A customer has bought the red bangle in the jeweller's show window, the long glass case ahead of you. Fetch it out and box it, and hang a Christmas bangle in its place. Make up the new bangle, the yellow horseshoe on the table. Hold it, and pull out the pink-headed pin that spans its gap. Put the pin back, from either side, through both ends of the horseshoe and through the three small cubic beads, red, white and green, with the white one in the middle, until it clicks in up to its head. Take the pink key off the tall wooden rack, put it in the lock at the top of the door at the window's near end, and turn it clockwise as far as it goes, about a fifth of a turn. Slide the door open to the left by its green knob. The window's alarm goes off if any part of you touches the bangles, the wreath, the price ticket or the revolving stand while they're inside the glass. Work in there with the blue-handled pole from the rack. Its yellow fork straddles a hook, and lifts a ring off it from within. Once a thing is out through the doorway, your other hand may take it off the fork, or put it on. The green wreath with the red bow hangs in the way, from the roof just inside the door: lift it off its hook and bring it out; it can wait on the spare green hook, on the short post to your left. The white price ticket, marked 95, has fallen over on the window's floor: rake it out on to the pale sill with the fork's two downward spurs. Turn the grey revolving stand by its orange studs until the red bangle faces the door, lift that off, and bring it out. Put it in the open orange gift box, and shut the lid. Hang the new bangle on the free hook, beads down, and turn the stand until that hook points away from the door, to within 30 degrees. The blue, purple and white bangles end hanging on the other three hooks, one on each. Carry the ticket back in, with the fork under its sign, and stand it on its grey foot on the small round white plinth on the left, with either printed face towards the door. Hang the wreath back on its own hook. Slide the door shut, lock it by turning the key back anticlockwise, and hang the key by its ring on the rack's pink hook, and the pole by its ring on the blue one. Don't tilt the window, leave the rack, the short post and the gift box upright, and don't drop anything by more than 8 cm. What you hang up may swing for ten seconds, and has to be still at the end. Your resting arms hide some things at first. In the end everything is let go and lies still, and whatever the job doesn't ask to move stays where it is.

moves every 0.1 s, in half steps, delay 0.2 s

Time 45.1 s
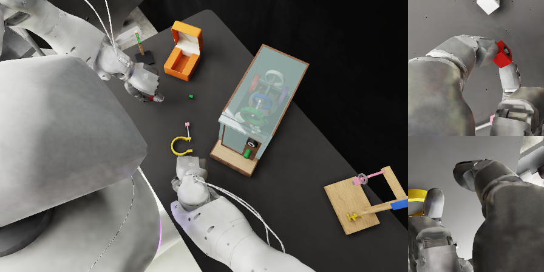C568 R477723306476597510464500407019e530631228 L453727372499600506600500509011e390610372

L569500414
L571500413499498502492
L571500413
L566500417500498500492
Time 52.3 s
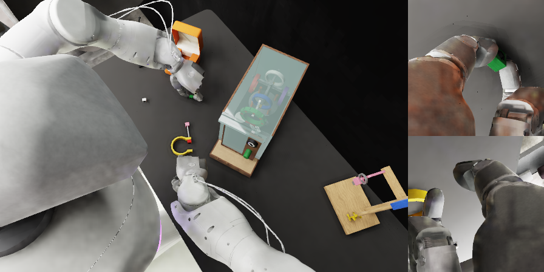C568 R477723306476597510464500407019e530631228 L486734381501600505598500478011e419627365

L500478431500486500491e486448512
L498488410500482500491e493458507
L499494398501478498491
L498496396500478500491
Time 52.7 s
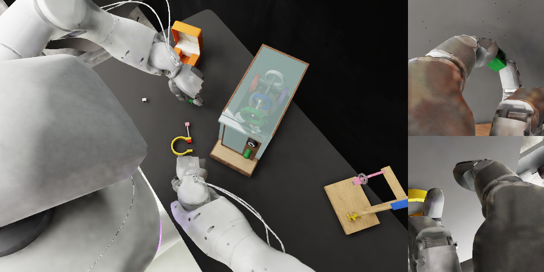C568 R477723306476597510464500407019e530631228 L486728370500600505599500485011e416618368

L498498396500480500491
L500498397500480500491
L498498400500480500491
L499500426500486500491
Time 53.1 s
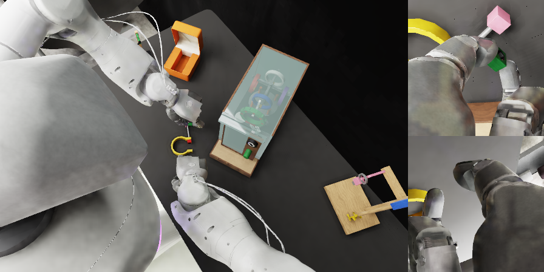C568 R477723306476597510464500407019e530631228 L486727347500600505600500502011e416616368

L499500450499492502491
L499500474
L499500492
hold
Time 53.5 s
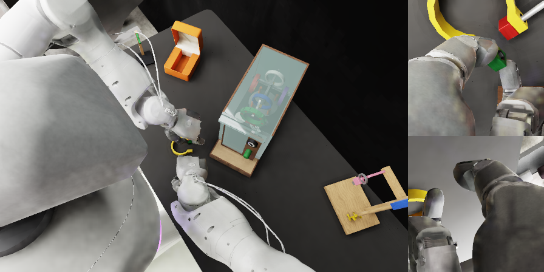C568 R477723306476597510464500407019e530631228 L486727333499600505599500512011e419618367

hold
L500506500
L502512501
L503518500
L501522498
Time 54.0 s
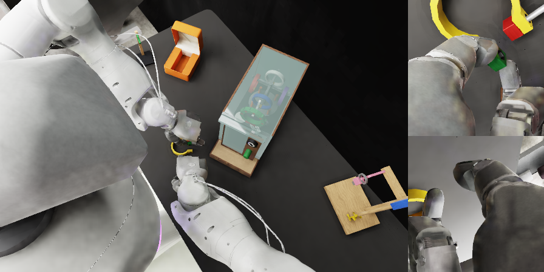C568 R477723306476597510464500407019e530631228 L486728333499600505599501512011e419619367

L501522496
L499522494
L500512493
L501504488e496514499
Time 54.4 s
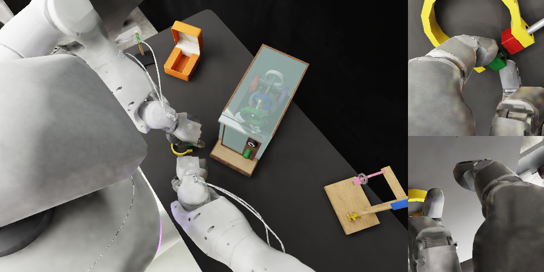C568 R477723306476597510464500407019e530631228 L486732333499600505599501512011e421621366

L501502491e492512501
L499502494
L500500497501498498514
L500500500500498500505
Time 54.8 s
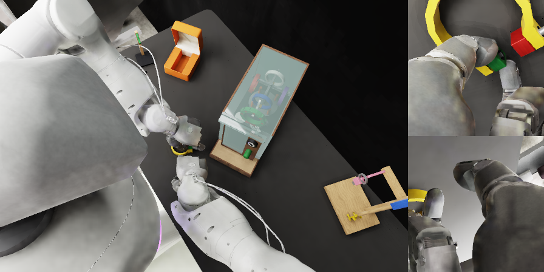C568 R477723306476597510464500407019e530631228 L486734331499600505599500512011e420624366

hold
hold
hold
hold
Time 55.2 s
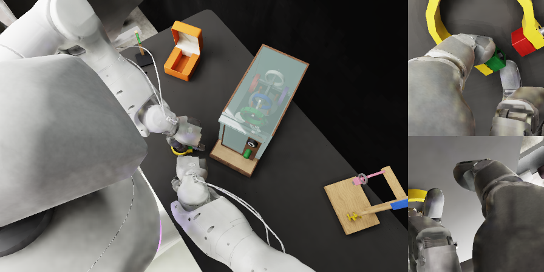C568 R477723306476597510464500407019e530631228 L486734331499600505599500513015e420624365

hold
L500500500500500500506
L500500500500500500506
hold
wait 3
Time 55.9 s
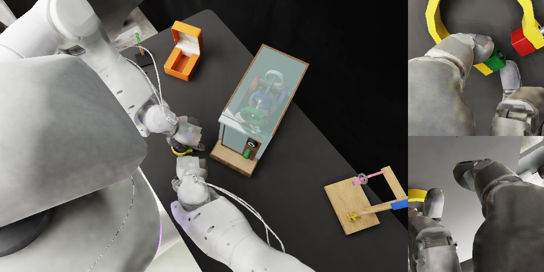C568 R477723306476597510464500407019e530631228 L486734331499600505599500513017e420624366

L500488500
L500476500
L488468514
L475462529502502501500
L455464554
L440468570501502498500e415466523
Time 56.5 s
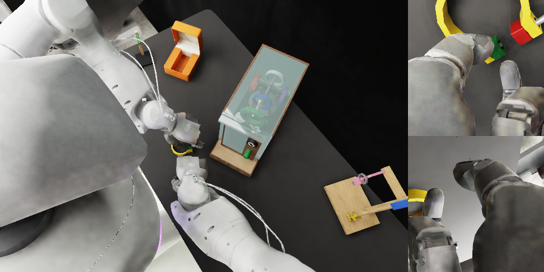C568 R477723306476597510464500407019e530631228 L484729332499600505599501512017e416620368

L434480576e411474518
L429492575500502500500
L428500574500504500505
L429506575500504500505
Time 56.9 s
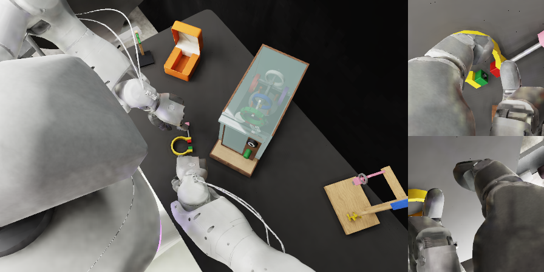C568 R477723306476597510464500407019e530631228 L473723345499600506599500510017e402613371

L428506577
L428502577500502500500
L432504572500504500500
L437506568
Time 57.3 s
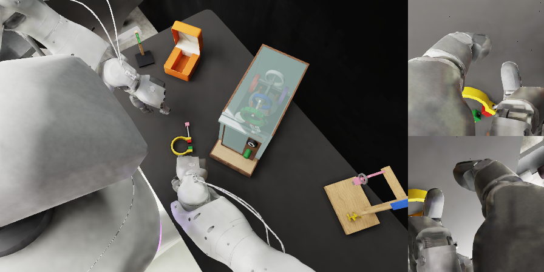C568 R477723306476597510464500407019e530631228 L455724363499600506600501506020e386610371

L454508551501502498500
L468508534
L482504514
L495500504
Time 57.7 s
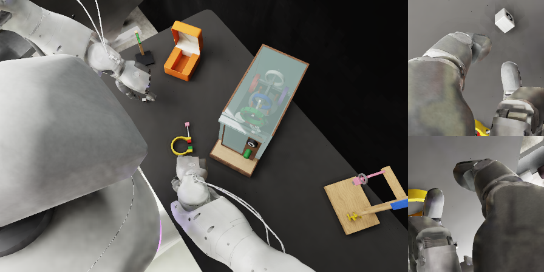C568 R477723306476597510464500407019e530631228 L444725376500600506600500504020e378610370

hold
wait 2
L504510501498496499500
L510522503498492499500
L507528500
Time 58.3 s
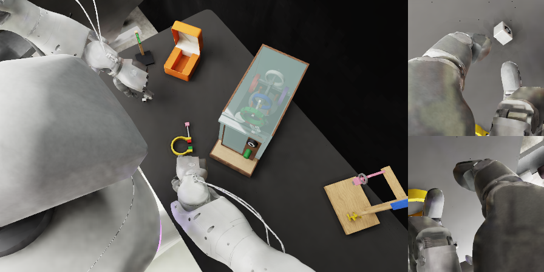C568 R477723306476597510464500407019e530631228 L442726377500600506600500505020e378610370

L501532498499498502500
L501528498499498502496
L501520498
L501512498
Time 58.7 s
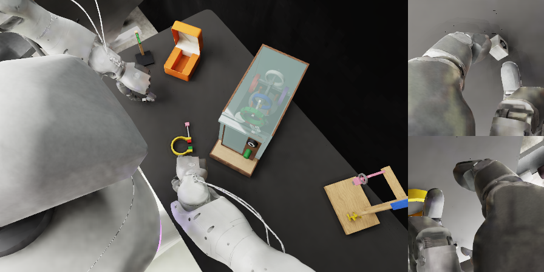C568 R477723306476597510464500407019e530631228 L443732377499600505600500508020e383613371

L501506498
hold
hold
L502500501501500498482
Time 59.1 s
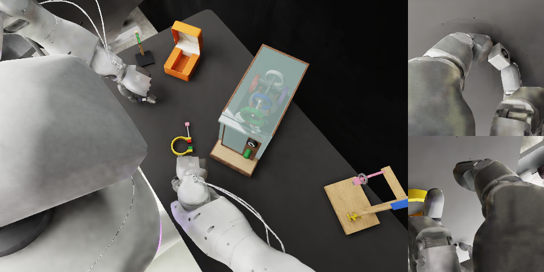C568 R477723306476597510464500407019e530631228 L443734377499600505600501508019e385615371

L502500501501500498482
L500500500500500500491
L500500500500500500491
L500500500500500500491
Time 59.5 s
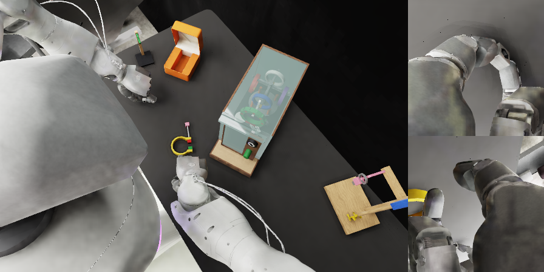C568 R477723306476597510464500407019e530631228 L443734377499600505600500508012e385615371

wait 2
L500482500
L500466500
L525470476
L550478450
L568488433500498500491
L573496425
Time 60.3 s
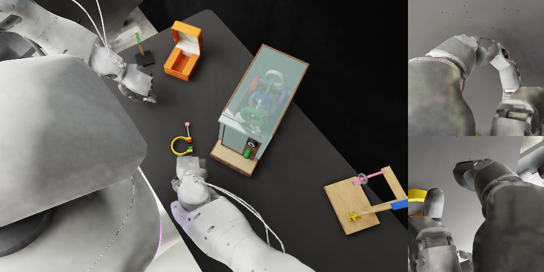C568 R477723306476597510464500407019e530631228 L447729373499600505600500509012e384612371

L574498420
L575498419500498500491
L575500419
L574500417
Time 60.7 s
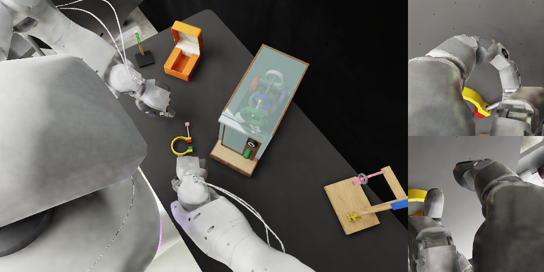C568 R477723306476597510464500407019e530631228 L463727357499600505599500511012e395613372

L571500421
L568500425500498500491
L551500443
L533500460
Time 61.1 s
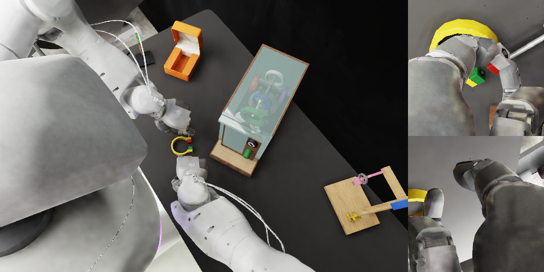C568 R477723306476597510464500407019e530631228 L479727340499600505599500512011e409617370

L516500482
L503500495
hold
hold
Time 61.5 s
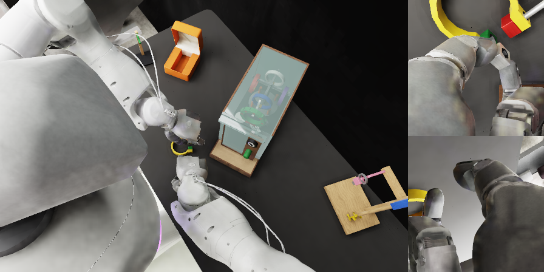C568 R477723306476597510464500407019e530631228 L486727333500600505599500512011e416620368

L500504500
L500506500
L500506500
L501506498500498500491
L501508498
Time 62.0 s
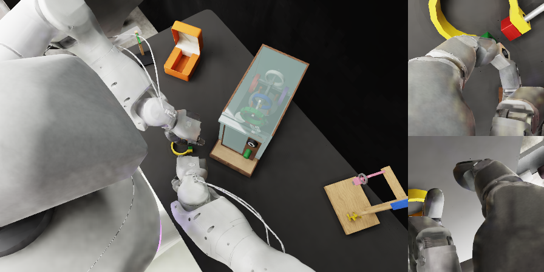C568 R477723306476597510464500407019e530631228 L486728333499600505599500512011e417620368

L500508500
L501504498
L501504498e490512500
L500506500500498500491e489514502
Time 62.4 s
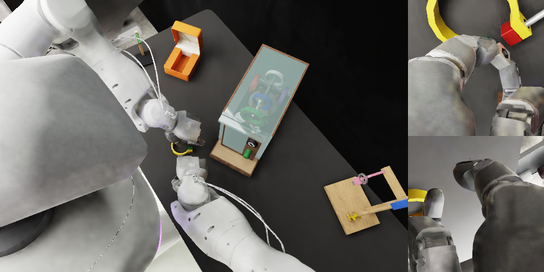C568 R477723306476597510464500407019e530631228 L486729333499600505599500513011e417621367

L497508500
L500506500
L503506500
L501506498
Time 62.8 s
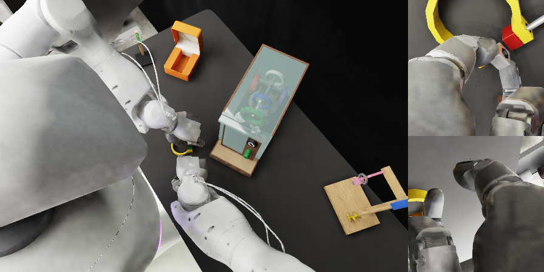C568 R477723306476597510464500407019e530631228 L486731333499600506599500514011e416623367

L500506500
L500506500
L501506498
L500504500e490512500
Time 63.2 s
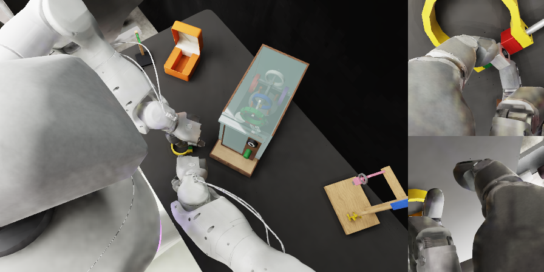C568 R477723306476597510464500407019e530631228 L486732333499600506599500514011e416624367

L500504500e487514501
L497508500
L500508500
L501506498
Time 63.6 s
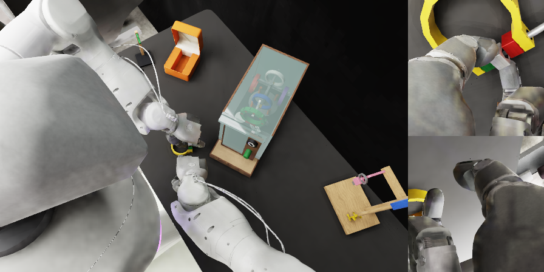C568 R477723306476597510464500407019e530631228 L486733333499600506599500514011e415626367

L501504498
hold
hold
L500500500
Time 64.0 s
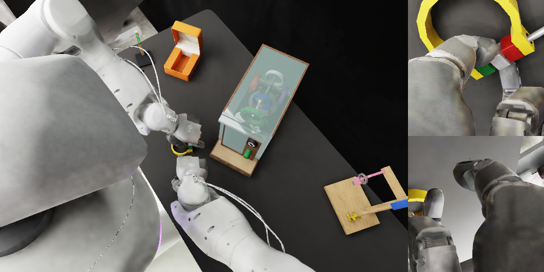C568 R477723306476597510464500407019e530631228 L486734333499600505599500514011e416627366

L500498500
L498496499
hold
hold
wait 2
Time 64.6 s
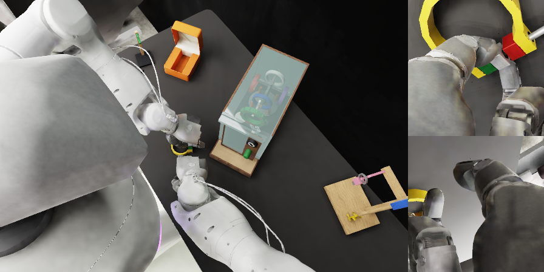C568 R477723306476597510464500407019e530631228 L486734333499600505599500514011e416627367

L499500502500500500514
L499500502500500500505
hold
hold
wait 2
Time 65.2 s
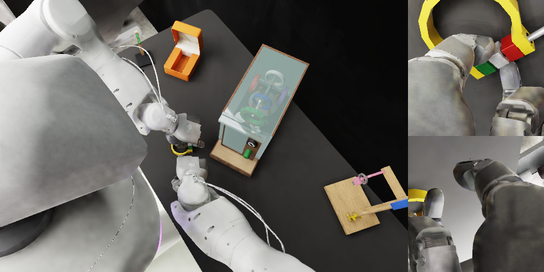C568 R477723306476597510464500407019e530631228 L486734333499600505599500514015e415627367

hold
L500500500500500500506
L500500500500500500506
hold
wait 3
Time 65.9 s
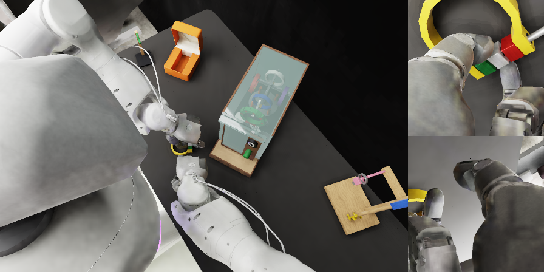C568 R477723306476597510464500407019e530631228 L486734333499600505599500514017e415626367

L500488500
L500476500
R497506518 L500474514494500498500
R496510537 L498472530487500498500
R490512552 L495480553477500498500
R488514565499502502500 L494488567471500496500
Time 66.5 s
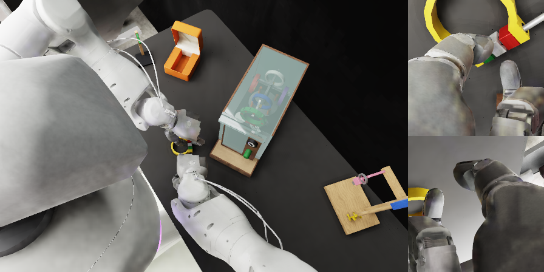C568 R477723308476597510464501407019e530632229 L485730334499600503599500513017e413624368

R487516567 L491490567471500496506
R488518565 L491492565471500496506
R491524540 L492494549478500497500
R492532514 L495496531485500497500
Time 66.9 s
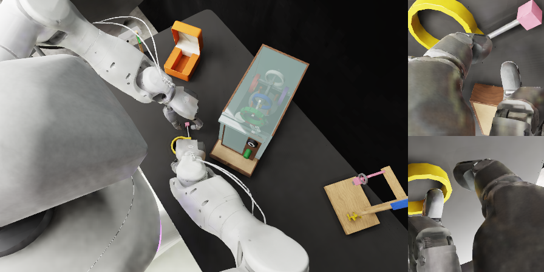C568 R475727323476597510463500407019e525636239 L484726348502598480599501512020e405622370

R498528503500500500496 L500498514494500498500
R497520500
R497512500
R497506500
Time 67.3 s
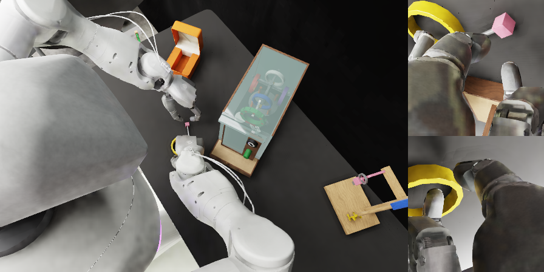C568 R475733326476596510463500407018e522640244 L483725354503596471599500512022e403623370

hold
hold
R500500500500498500484
R500500500500498500484
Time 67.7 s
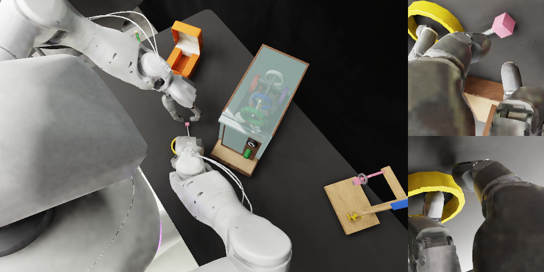C568 R474734326476596510463500407018e521641244 L483725354503596471599500512022e403623370

Re500506493
Re500508493
hold
hold
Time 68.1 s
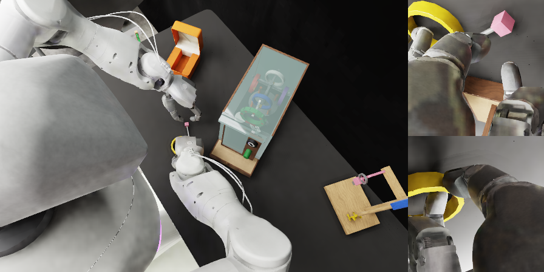C568 R474734326476597510463500407003e521642244 L483725354504596471599500512022e403623370

hold
hold
hold
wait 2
L498512499500496500500
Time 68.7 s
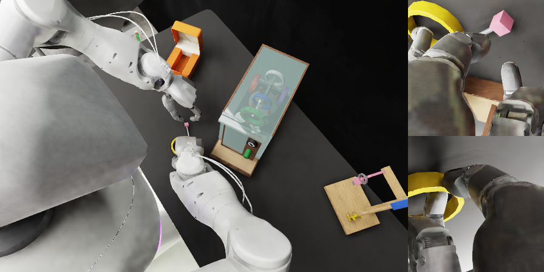C568 R474734326475596509463500407002e521642243 L483726354503596471599500512022e403624370

L498522496500492500500
L496528495497492500500
L498532496497492500500
L498526496
L500518497
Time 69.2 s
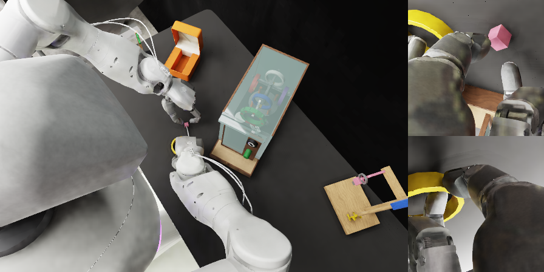C568 R474734326475596509463500407002e521642243 L483730354505596471598500517022e404626369

L501510498501500498495
L501506498500500500495
hold
hold
